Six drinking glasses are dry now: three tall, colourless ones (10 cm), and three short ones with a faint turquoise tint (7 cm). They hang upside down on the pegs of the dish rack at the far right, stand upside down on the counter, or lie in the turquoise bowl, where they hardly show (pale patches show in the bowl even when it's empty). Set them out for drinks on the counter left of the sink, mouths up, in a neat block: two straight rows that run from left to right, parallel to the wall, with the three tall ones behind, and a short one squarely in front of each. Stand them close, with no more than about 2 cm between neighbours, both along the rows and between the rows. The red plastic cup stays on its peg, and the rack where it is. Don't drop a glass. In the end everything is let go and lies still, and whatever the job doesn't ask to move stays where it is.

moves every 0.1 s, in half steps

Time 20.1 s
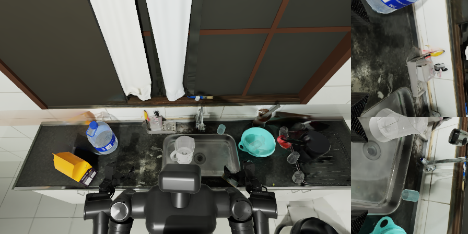C557 R582782347476557579596500529106e578744216 L419781346520557580597502474105e426743214

R508500499
R514500499
R534502495498502498500e531472493
R548500493e541460492
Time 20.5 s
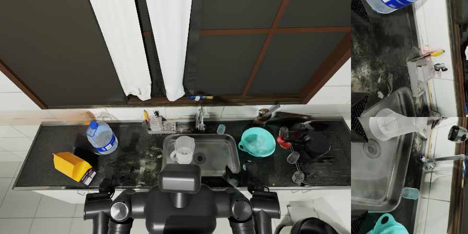C557 R586782347477557579596500528106e581742216 L419781346520557580597502474105e426743214

R567506485495504494500
R573506485495506494500
R573502487497506494500e527468493
R575500487497506494500e529462493
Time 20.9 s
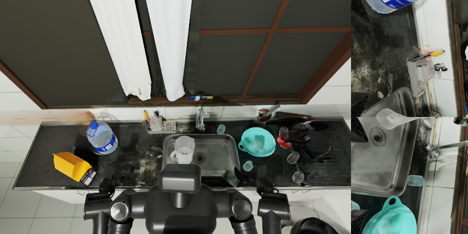C557 R598782345481559578597498525106e585737215 L419781346520557580597502474105e426743214

R576506480495508492500
R575504483497510492500
R573500485497510492500
R575500485497512494500e518476498
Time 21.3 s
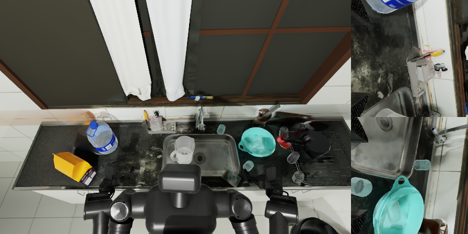C557 R613783341489562578598494519106e588734214 L419781346520557580597502474105e426743214

R573500485497512494500e518474498
R574502481495512492500
R573498483497514490500
R573498483497516490500
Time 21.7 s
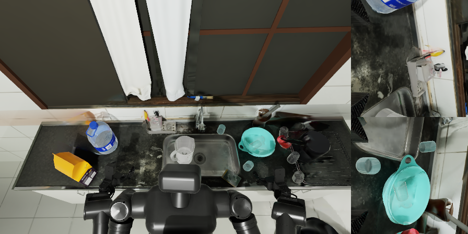C557 R629783338500564577599489509106e591730214 L419781346520557580597502474105e426743214

R572498481499516492500
R575496483499516492500
R575496483499516490500e510490501
R573496483499516490500e512488501
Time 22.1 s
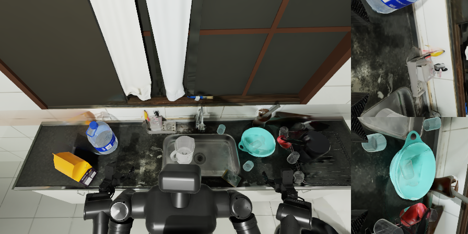C557 R643783334513564576598482498106e591730214 L419781346520557580597502474105e426743214

R570498479499518490474
R570496479499518490474
R570496481499518490478
R572494481499518490489
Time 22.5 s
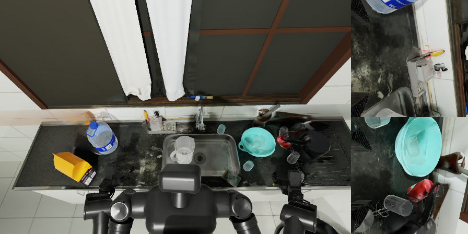C557 R657782330527564572596476486081e592730215 L419781346520557580597502474105e426743214

R567494481501518490500
R559494484501516492500
R545498488499512494500e508498503
R537496490499510494500e508494501
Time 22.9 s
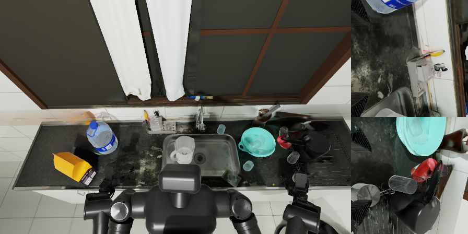C557 R668782327538562569592470476080e593731216 L419781346520557580597502474105e426743214

R527496491499506494500
R523498492502506496500
R520498494502506496500
R516498494
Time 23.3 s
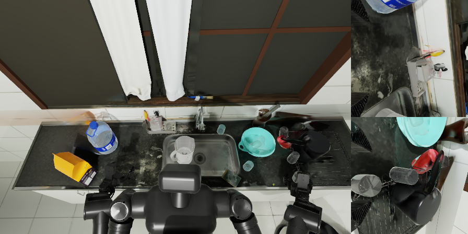C557 R672781325542560568590468472080e594731216 L419781346520557580597502474105e426743214

R512500495500504500500
R512500497
R510498499500502498500
R512498499500502498500
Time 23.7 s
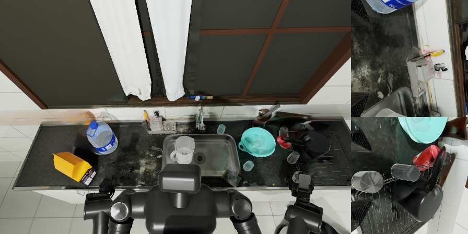C557 R674781324544560567590467471080e594732217 L419781346520557580597502474105e426743214

R512498499502504498500
R508498499e504492498
Re504488498
hold
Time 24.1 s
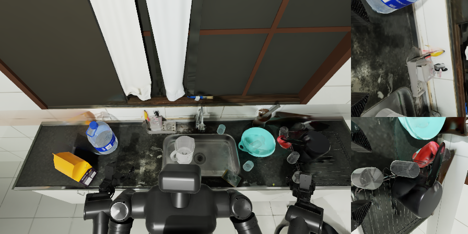C557 R676781324546559566589467469080e594731216 L419781346520557580597502474105e426743214

hold
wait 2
R502506504 L504498502502502498500
R507510505 L510498501502504498500
R517524512 L522496502504510496500e473468491
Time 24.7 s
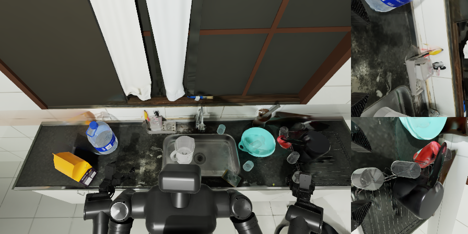C557 R677783325545560566589467469080e596731217 L420780346523555581596501472105e425742214

R526534520 L532492501507514491500e463456490
R530546523 L538494498507518489500
R532548523 L544494500507520489500
R526542520 L547490503509520489478e468480503
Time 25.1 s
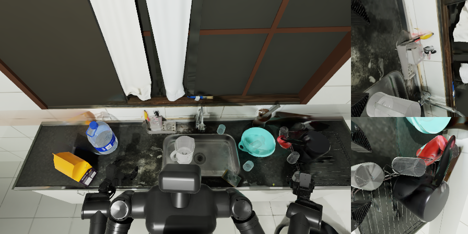C557 R683791328545560566589466469080e600735222 L429777347537547580592497460104e420737213

R520536518 L547488503511520489478e464476503
R512524515 L546492502509520489481
R507514509 L546490502509518487490
R505504506500500498460 L545486504509518489500
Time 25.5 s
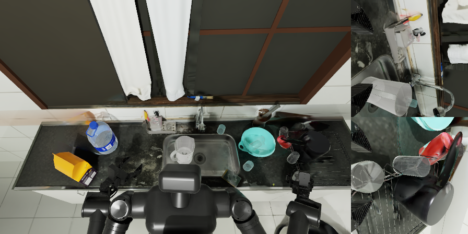C557 R685795331545560566589467469080e602737225 L437775347549539578586493449083e415735214

R502500502500500498460 L545486506511520489500e471504517
R500498502500498500460 L547484507511520489500e470506519
R500498502500498500460 L547486503509518489500
R498488502500500500460 L547482505511518491500
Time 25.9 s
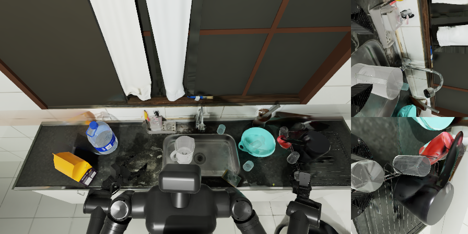C557 R685795331545560566589466469051e603737225 L447771348563528572576492436083e411738218

R496480502500500500460 L547482505511518491500
R492452501500500500460 L547482505511518491500
R488432501 L545482506511518491500
R494448503 L526490503505510493500
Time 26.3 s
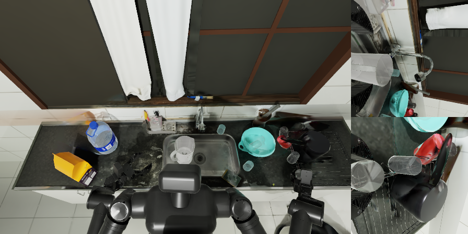C557 R683787331545560566589467469051e603734224 L456768349573519566568492427083e408742222

R494448501 L522492504504508496500
R489438495 L528490503505510493500
R490426501502498498490 L530488503507512493500
R478432502503496506490 L535486505509514493500
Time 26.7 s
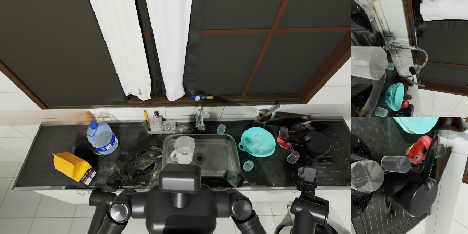C557 R682778331545560566589467470051e603731222 L460766350577514562563492423083e407744225

R464434505505496514490 L543482504509516493500
R480454504505498508490 L528488503506510495500
R471472507505496514490 L528488503508510495500
R447482509505492526490 L537486504509512493500
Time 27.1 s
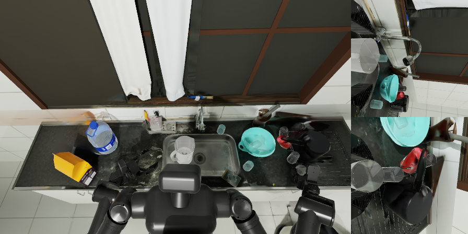C557 R673770332534564569594480472051e603729222 L468763350583507555555495417083e405749230

R435478516507490531490 L545482506509516491500
R436478520509490531490 L547482503509516491500
R438480520511490533490 L547480505511516493500
R437482518509490533490 L547480503511516493500
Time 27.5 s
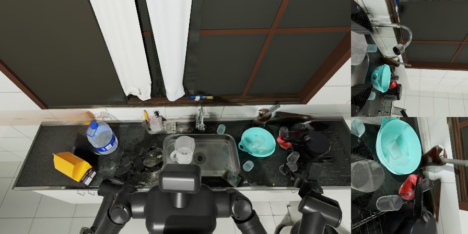C557 R658767336512565575598506479051e604729223 L477759351589499546546498411083e404754238

R437482518509492533490 L545480506511516493500
R436482520509490533490 L545482506509516493500
R437482518509490533490 L547480505509516493500
R437484518509490533490e508520517 L547480503511514493500
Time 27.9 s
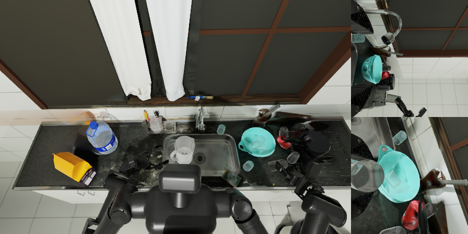C557 R644765339491561578594531487051e606731225 L486755352593491535536502407083e404760246

R435484518509492533490e506522518 L547480503511514493500
R434482521509490535490 L545482506509514493500
R433486519509490535490 L545480506509514493500
R433486519509490535490 L547480505510514495500
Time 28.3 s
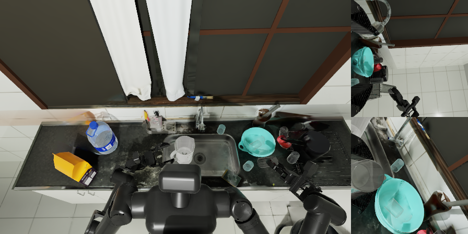C557 R630762343471552581584554496051e607734228 L495751353596485525527507404083e407766255

R431488519509490535490 L547480505510514495500
R433488519509490535490 L547480505510514495500
R431486519507490535490e503504506 L547482503509514493500
R431486519507490535490e504502504 L547482503509514493500
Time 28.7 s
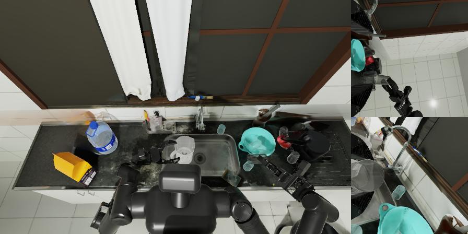C557 R616759346454537581568573505051e608737230 L504748353597480515518513402083e411770264

R431490517507490535490 L547482505510514495500
R431490515507490535490 L547482505510514495500
R431486517509490535490 L547482505510512495500
R431486517510490537490 L547482505510512495500
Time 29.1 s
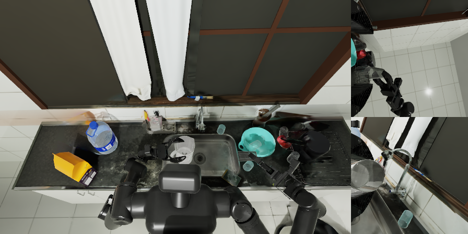C557 R602757349441520578547587513051e607740232 L513745354597476505509519402083e417774274

R431486519510490537490 L547482503510512495500
R431486519510490537490 L547484505510512497500
R431486517510490537490 L547484503510514497500
R431486517510490537490 L547482505510512497500
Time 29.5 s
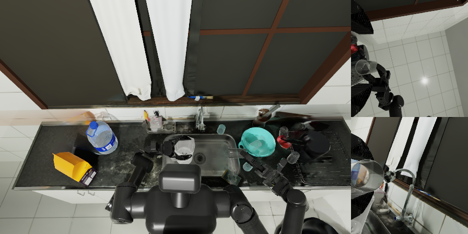C557 R588755353433499574522595521051e605746235 L522742355596474495501525403083e423776283

R431484519510490537490 L549484505508512497500
R430484519510490537490 L549486503508512497500
R429484517510490537490 L547490503508510497500e515494553
R433484517508490537490e482534522 L545494504508510497500e509490551
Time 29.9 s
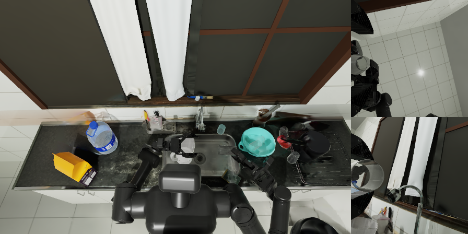C557 R574753356431478569496596527051e601753239 L531739356595473486495530405083e429776292

R459486510506494523490e489520515 L528500501504506500500
R467490507506494518490 L524502500
R467488509506496520490 L526504501500502500500
R463490510504494522490 L526504501e499492526
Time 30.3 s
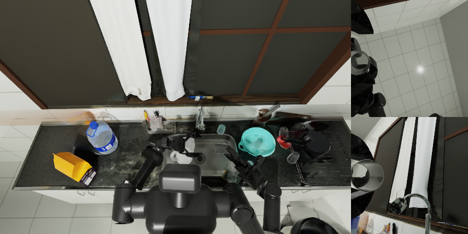C557 R566751358432466565482594530051e599758242 L536739357595472484493531405083e431776296

R473490509504496518490 L520502500e488490525
R479490508505498514490 L514508499
R484490506505498512490 L514506499
R486494503503498510490 L512504501
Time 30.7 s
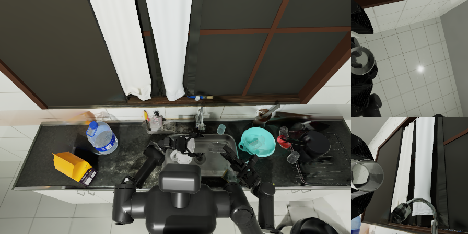C557 R562750359434459563473591531051e596761244 L539741357595473484493531405083e430775299

R488494503503498508490 L510502499e490492517
R490494503503498506490 L508502499e486490519
R492494503503500506490 L508506499
R494496503 L506502499
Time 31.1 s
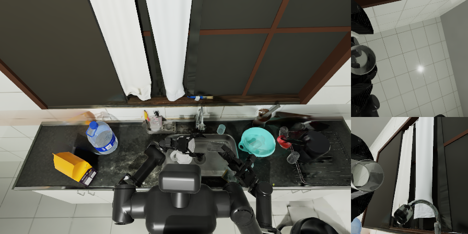C557 R560750360435456562469590531051e595762245 L541741357595473484493531405083e428774301

R492496503503500506490 L506502499
R492492503503498506490 L506502499
R496494502 L506500499e493494513
R500496502 Le491492513
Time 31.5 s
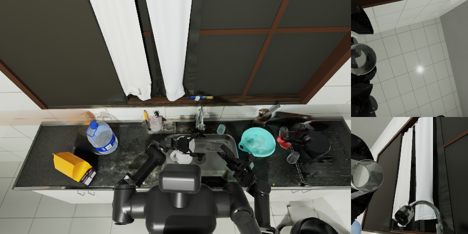C557 R559750360435454561467589532051e594763246 L542741357595472484493531405083e428773301

hold
R500496500
R500496498
R500496498
R500496500
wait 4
L504504502
L510506501
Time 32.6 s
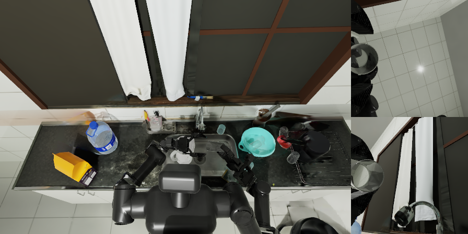C557 R559749360435454561467589532051e594763246 L542741357595473484493531405083e428773302

L522510502502500498500
L532512501
L536514500500502496500e520498518
L532512501e514494521
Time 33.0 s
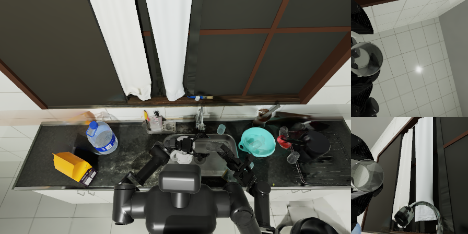C557 R559749360435454561467589532051e594763246 L548744357594471483493532405083e432773304

L522510500500502500460
L512504499500500500460
L506500499500500500460
L504500498500500500460e495496507
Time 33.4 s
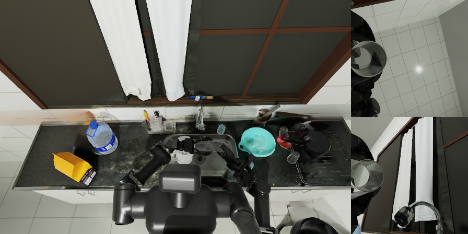C557 R559749360435454561467589532051e594763246 L549745357594471483493532405056e433773306

L504500498500500500460e495496507
L502502498500500500460
R502502498500500500530 L500500498500500500460
R504504496500500500530
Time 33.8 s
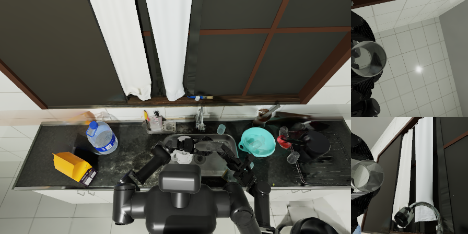C557 R559749360435453561466589532052e594763246 L550745357594471483493532405056e432772306

R513510487500500500527 L490496499
R522520482498500498513 L480490498
R538532474498502496500 L464486503496496502490e450486501
R549536469497504494500 L452486507495492507490e433484494
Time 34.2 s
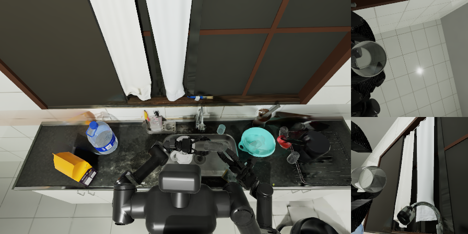C557 R563752355435453560467588533080e595761245 L545745358595472486494529405056e426771305

R560534476493506487500 L442488508493488515490
R563530484490506479500 L437484510490484517490
R570526493491508471500 L429488511488480519490
R572524501489512465500 L429490511488478521490
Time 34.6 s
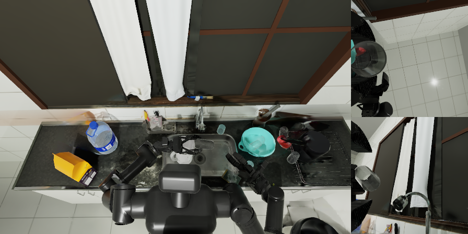C557 R574756353432464564479593530080e600756242 L534744360599483498501521402056e411766302

R575520503488512463500 L429498511486478523490
R574518501488512463500 L429498511486480521490e428458465
R575520503488512463500 L429506511488480521490e436458464
R577520503488512463500 L431508513488480521490
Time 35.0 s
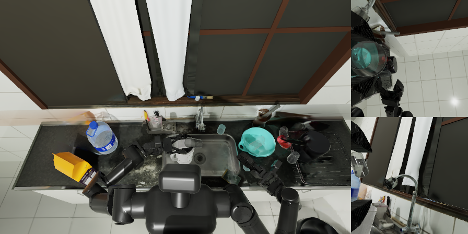C557 R589760353432490572509597522080e606748239 L518746364599503515515511402056e394756294

R577518505490512463500 L431514513488480521490
R577518503490512463500 L433514513488480521490
R577518503488512463500 L435522512486480521490
R579518502488512463500 L437522512488482521490
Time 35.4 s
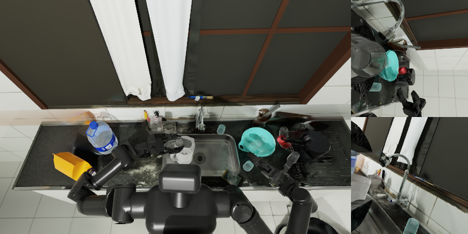C557 R604764354438512577535593514080e611742238 L505751367594520528528504404056e384745290

R577516503490512463500 L437528512488482521490
R577516503491512465500 L437530512488482519490e472456479
R575514503491512465500 L439532512488484519490e478462480
R575514503490512463500 L441534514490484519490
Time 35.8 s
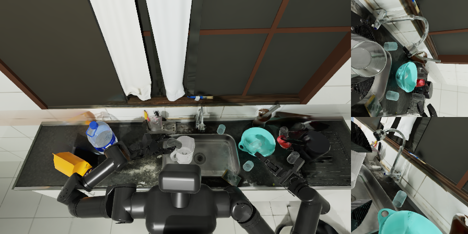C557 R619768354450532580558581503080e613737237 L492759369586536536539499408056e378736286

R575514503490512463500 L443536514490484519490
R575514503490512463500 L445540509488484517490
R573514503490512463500 L445540511490484517490
R573512503491510465500 L445542513490486517490
